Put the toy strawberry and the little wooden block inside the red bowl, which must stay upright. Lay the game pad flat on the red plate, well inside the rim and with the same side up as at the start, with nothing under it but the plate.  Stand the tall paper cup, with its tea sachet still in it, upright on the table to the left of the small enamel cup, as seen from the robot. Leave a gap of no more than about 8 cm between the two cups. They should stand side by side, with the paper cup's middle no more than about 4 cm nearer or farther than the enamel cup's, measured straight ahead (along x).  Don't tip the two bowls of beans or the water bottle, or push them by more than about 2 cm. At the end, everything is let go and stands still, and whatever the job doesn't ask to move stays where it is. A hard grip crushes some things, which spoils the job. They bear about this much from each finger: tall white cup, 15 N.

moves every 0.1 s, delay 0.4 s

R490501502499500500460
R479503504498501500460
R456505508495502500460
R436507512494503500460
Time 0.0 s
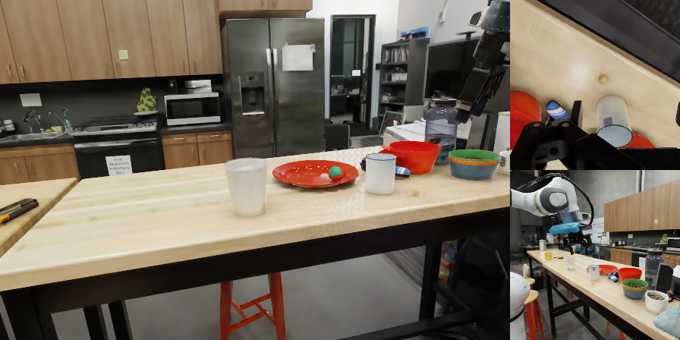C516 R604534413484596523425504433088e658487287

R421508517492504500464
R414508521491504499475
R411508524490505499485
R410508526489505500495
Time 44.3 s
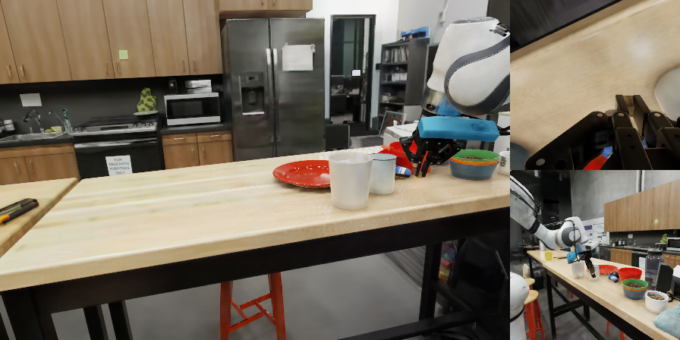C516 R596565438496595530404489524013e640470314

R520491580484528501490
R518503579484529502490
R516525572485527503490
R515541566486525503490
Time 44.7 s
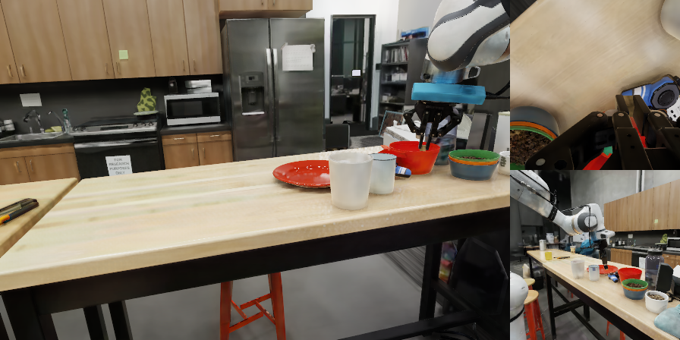C516 R605553456498598520412489546013e634468329

R511555545489518502490
R507561528493512500490
R503550513496507499490
R501536507499505500490
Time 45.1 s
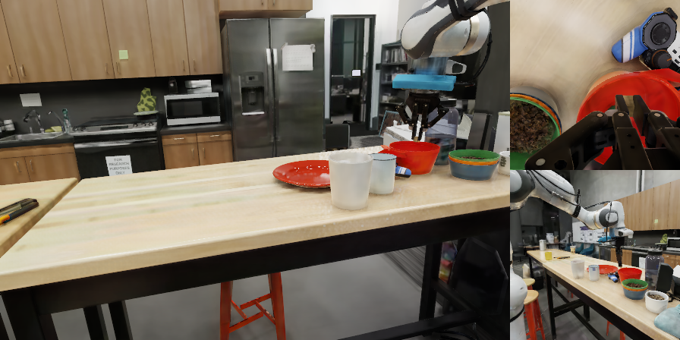C516 R610556476497600508427492567013e625469351

R500517503500504501490
R500505501501503501490
R501498499501503501514
R501497499501503501508
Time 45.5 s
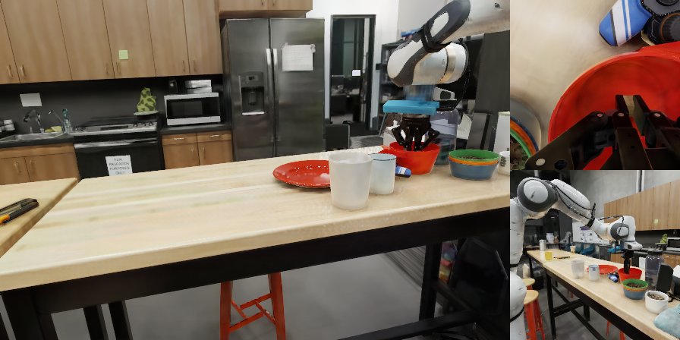C516 R612575483498600501432498573013e620474366

R502497498501503501508
R502497498501503501500
R502497498
R501497497
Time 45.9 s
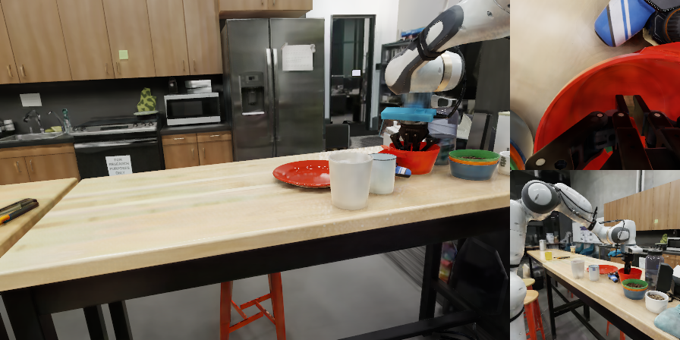C516 R612577483498600501432498573020e619475368

R499497497
R498498496
R498500497
R499501497
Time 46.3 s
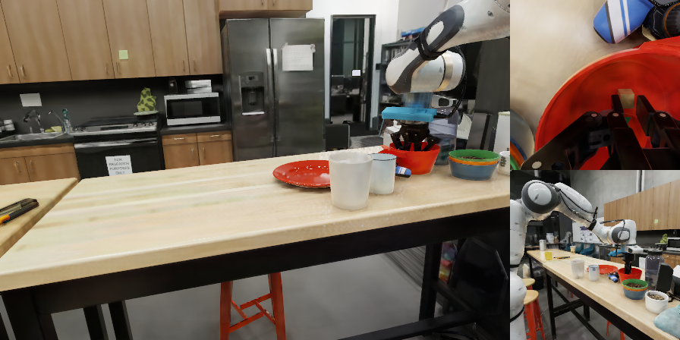C516 R612576484497600501434497575021e620475368

hold
hold
hold
hold
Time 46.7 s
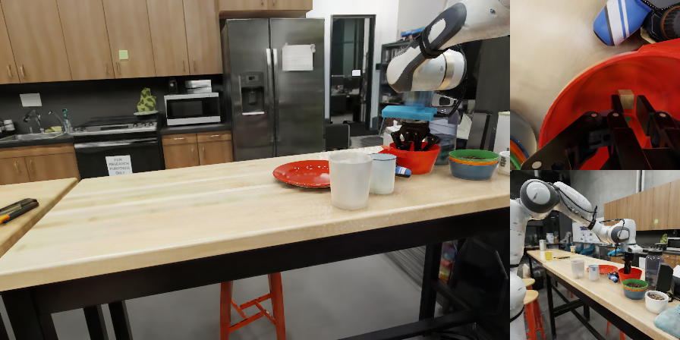C516 R612576483497600502434496575021e620475367

hold
R501488501
R501476501
R500453497501496498500
R499433491501493497500
R497434476503485494482
R495444463505478492482
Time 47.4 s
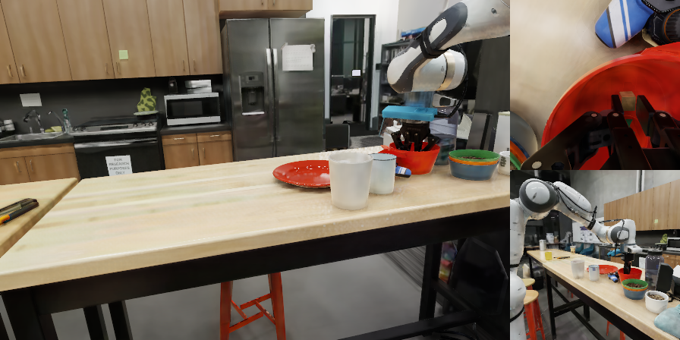C516 R612575483496600503434496575021e621474365

R493466453506473490484
R493486447507472490494
R495504449508472491500
R497514454510472492500
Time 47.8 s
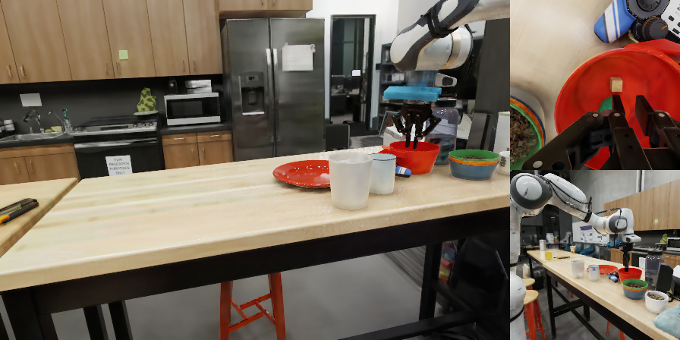C516 R610557481499600508427494568008e623471357

R501525463511473493500
R503531470512474493497
R506538482512477494497
R508541492512479494498
